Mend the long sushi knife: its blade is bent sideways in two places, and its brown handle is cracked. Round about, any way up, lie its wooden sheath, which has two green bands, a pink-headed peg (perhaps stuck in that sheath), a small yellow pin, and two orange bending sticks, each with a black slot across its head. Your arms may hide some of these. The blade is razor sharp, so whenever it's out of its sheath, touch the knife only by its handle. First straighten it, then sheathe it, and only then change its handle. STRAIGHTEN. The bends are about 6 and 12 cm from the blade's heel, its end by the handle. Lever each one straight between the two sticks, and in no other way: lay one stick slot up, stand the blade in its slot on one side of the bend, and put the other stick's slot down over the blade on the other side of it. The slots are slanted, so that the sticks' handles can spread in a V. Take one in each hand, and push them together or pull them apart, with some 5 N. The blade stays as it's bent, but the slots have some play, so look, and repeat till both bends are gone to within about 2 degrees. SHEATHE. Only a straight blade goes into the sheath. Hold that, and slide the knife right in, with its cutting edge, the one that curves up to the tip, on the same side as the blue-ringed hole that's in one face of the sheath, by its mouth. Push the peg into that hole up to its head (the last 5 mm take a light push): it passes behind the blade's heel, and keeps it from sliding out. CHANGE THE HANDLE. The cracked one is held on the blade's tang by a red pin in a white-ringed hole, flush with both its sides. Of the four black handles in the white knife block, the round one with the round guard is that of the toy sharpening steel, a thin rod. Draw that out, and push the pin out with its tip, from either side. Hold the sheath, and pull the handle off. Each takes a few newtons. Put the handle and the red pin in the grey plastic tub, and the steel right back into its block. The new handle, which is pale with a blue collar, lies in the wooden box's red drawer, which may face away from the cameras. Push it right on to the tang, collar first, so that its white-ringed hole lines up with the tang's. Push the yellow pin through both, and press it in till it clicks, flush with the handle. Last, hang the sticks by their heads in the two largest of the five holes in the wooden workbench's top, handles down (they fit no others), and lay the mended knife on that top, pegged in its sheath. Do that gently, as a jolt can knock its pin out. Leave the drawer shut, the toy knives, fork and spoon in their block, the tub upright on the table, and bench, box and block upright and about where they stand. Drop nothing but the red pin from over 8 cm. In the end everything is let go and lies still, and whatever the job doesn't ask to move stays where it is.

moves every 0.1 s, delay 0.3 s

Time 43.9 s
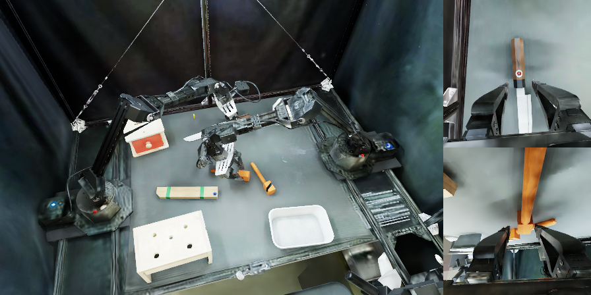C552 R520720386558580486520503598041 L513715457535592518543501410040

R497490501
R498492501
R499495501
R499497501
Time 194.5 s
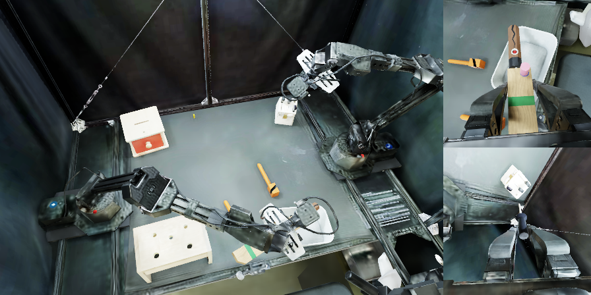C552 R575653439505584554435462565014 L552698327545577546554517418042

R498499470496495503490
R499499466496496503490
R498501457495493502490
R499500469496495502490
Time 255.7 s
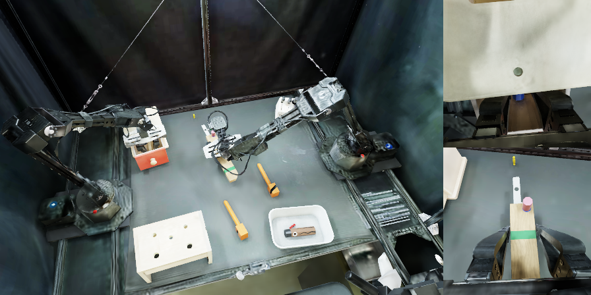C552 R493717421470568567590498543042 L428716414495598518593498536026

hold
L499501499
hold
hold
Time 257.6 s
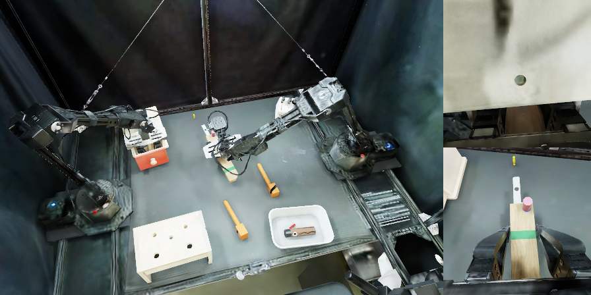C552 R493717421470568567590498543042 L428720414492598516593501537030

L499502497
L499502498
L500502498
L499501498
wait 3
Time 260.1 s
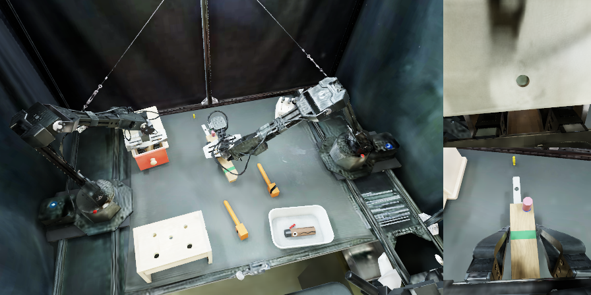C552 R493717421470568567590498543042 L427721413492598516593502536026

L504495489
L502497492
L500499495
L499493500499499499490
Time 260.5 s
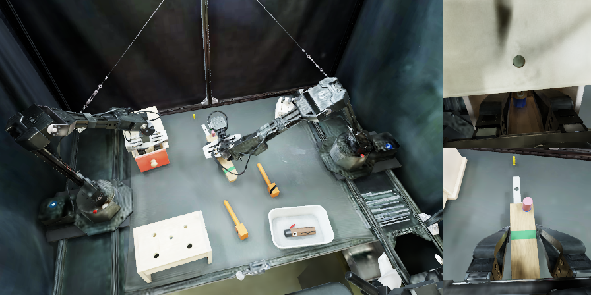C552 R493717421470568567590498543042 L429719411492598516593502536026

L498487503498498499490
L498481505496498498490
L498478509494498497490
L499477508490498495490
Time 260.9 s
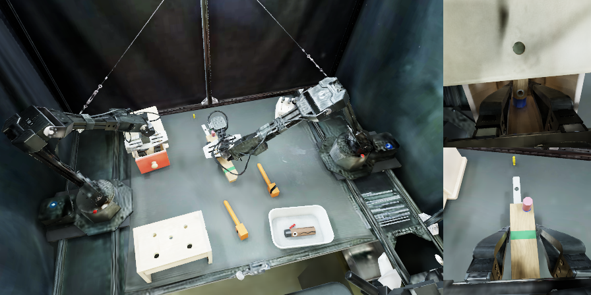C552 R493717421470568567590498543042 L429718409492599515593502536026

L500477507487497493490
L500481505485497493490
L501485503484497493490
L502488503484498493490
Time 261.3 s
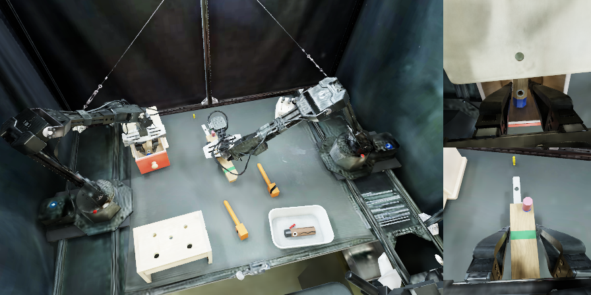C552 R493717421470568567590498543042 L428712410495600505594503535026

L502490503484497493490
L502490502484497493490
L502491501484498493490
L503489500485498493490
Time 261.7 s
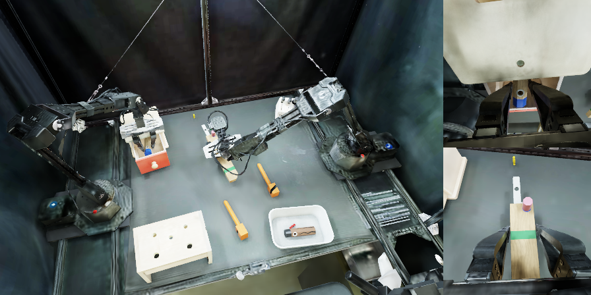C552 R493717421470568567590498543042 L428708410502599485594504535026

L504489498485498493490
R502498496500498500490 L504486495486498493490
R504498492500496499490 L505483494487498493490
R504496488499494499490 L506480491493498496490
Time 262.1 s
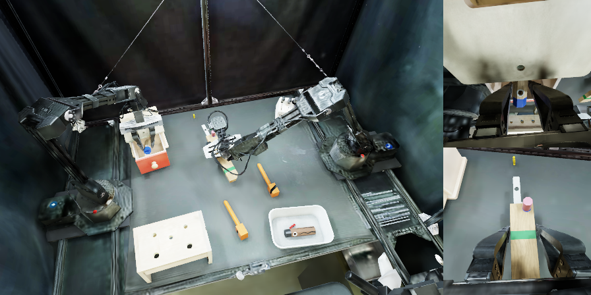C552 R493717421470568567590498543042 L429706408509593465594504535026

R504494486499493500490 L507479489499498498490
R504494485500493500490 L507476491508499501490
R505494486500493499490 L507474490512500503490
R505495486500493499490 L509476494516499504490
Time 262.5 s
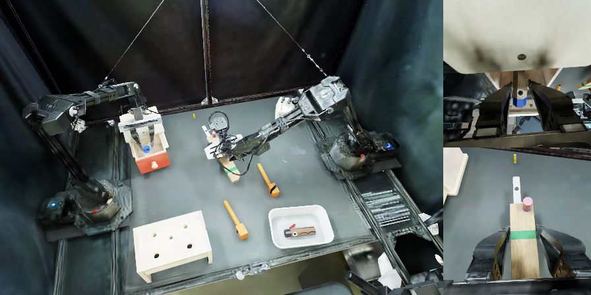C552 R494717419468569565589497546042 L430702404513587453594505535026

R505495486499494499490 L510479500517498505490
R504495487499494500490 L518485512516495506490
R505496489500495499490 L525489524514493506490
R504496490500495500490 L528491530513492505490
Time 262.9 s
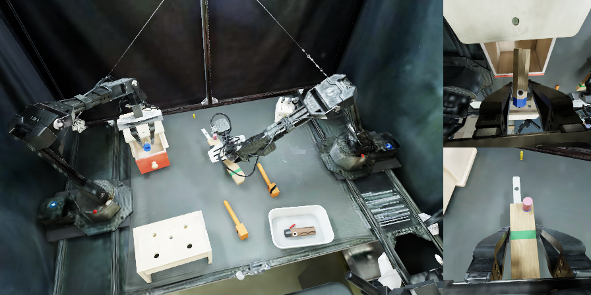C552 R496715415464569562585497553042 L433694402510593466593504537026

R504497490500495500490 L529495532512492505490
R503497490500495499490 L530497533512492505490
R503497490500495499490 L530497534511493504490
R504497490500495499490 L530502533510494504490
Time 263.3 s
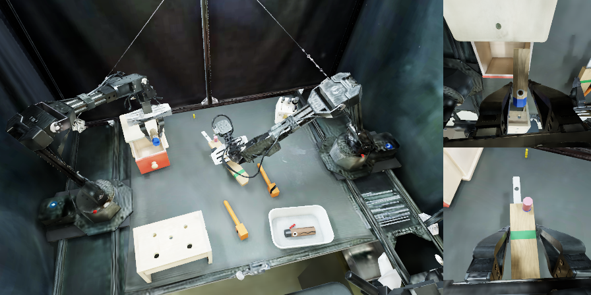C552 R497714412461570560582497558042 L440691409503598481589506546026

R504497489499496500490 L529506534510494503490
R504497489499496500490 L527508532509495503490
R503498492500497499490 L527509532509495503490
R502499496 L527511532509495503490
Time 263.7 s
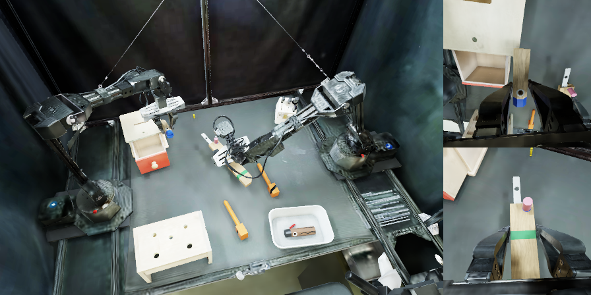C552 R498713409458570558579496562042 L449692419497600493584506554026

R501499498 L526511531509495502490
R501499498 L524514529508495502490
R501499498 L521518527508496502490
R501499498 L517515522507497501490
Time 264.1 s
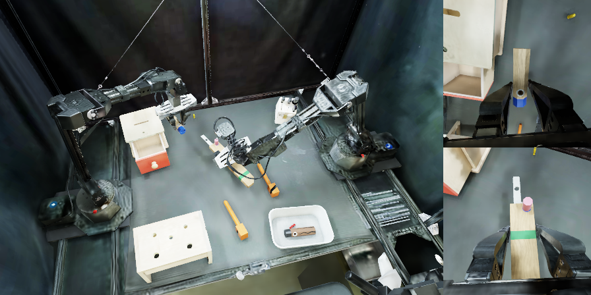C552 R498713408457570556577496564042 L458697429492600501580506560026

R501500498 L513514516506497500490
L509513513505497500490
L507511510505498500490
L506508509504499500490
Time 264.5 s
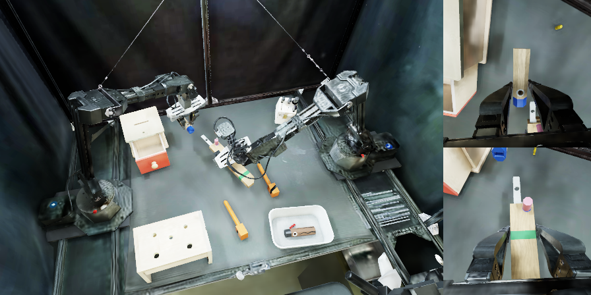C552 R498713408457570556577496564042 L463704436488599507577505563026

L506503507503499499490
L507499502503499499490
L507496500503499499490
L508495498
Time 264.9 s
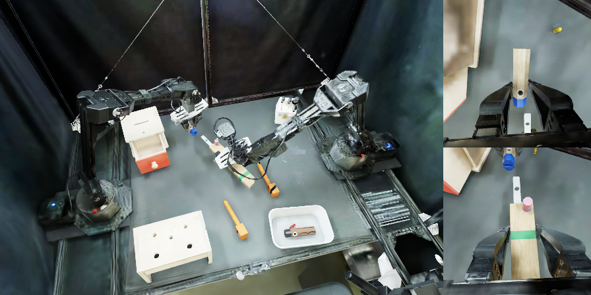C552 R499713407457571556576496564042 L465711439486598510575504566025

L507496498
L506496498
L507496498
L506496499
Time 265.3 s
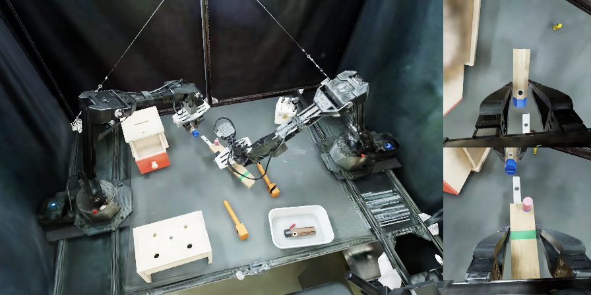C552 R499713407457571556576496564042 L467712438486598511575504566025

L504495501
L502494502
L502494503
L502494503
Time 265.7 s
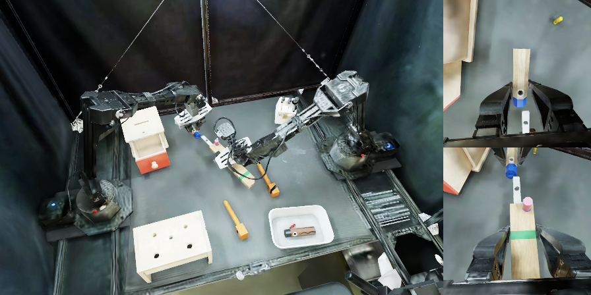C552 R499713407457571556576496564042 L469713436485598511575504566025

L501494503
L502494503
L502494503
L501495502
L501496502
L500496501
L500496501
L500497501
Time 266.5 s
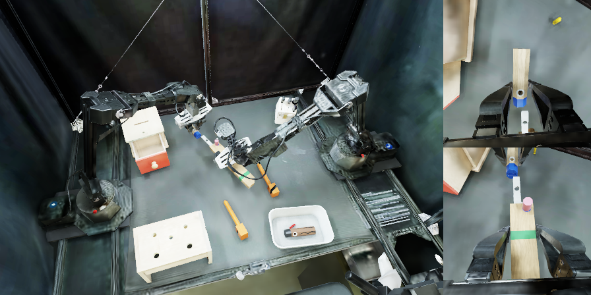C552 R499713407457571556577496564042 L469712436486598512575503566025

hold
hold
hold
L502500499501498499490
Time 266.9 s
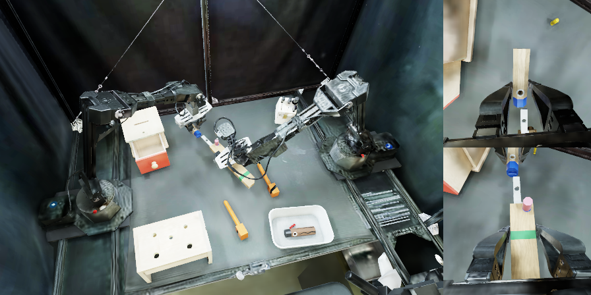C552 R499713407457571556577496564042 L469711437486598512575502566025

L505499498501496499490
L506498497501496499490
L506499495
L506500493
L505501495
L503501496
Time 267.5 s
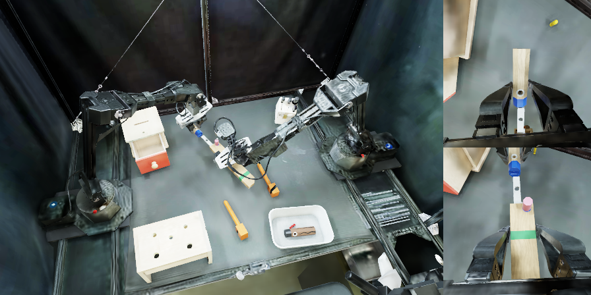C552 R499713407457571556577496564042 L470711437487598513572500570025

L501501498
L501501498
L500501498
hold
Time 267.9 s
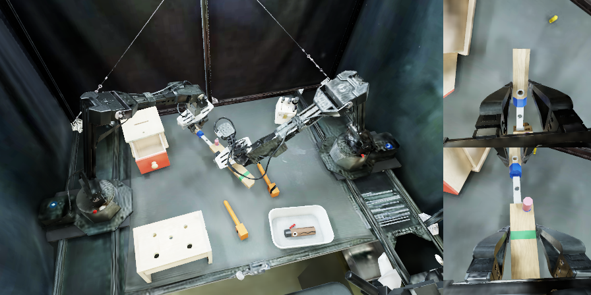C552 R499713407457571556577496564042 L472710435487598513572500570025

L500501498
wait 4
L501501499
L502501499
L504501498
L506501495
L506502493
L506502494
L504502496
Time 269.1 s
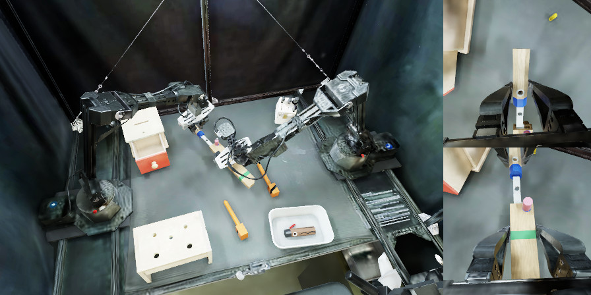C552 R499713407457571556577496564042 L472710435487598513572500570025

L504502496
L504503495
L504502495
L503503496
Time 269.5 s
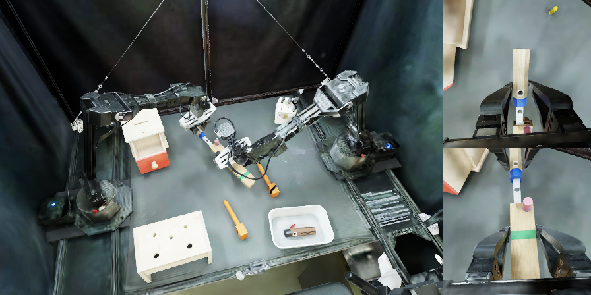C552 R499713407457571556577496564042 L474710433487598514572500569025

L502502499
L500503500
L499503501
L500503500
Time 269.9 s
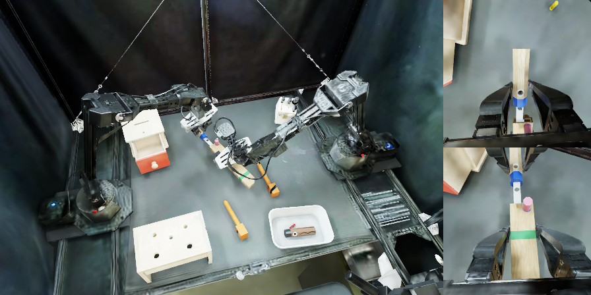C552 R499713407457571556576496564042 L475710431487598514572500569025

L500503501
L500503500
L499503500
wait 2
L504501495
L508501489
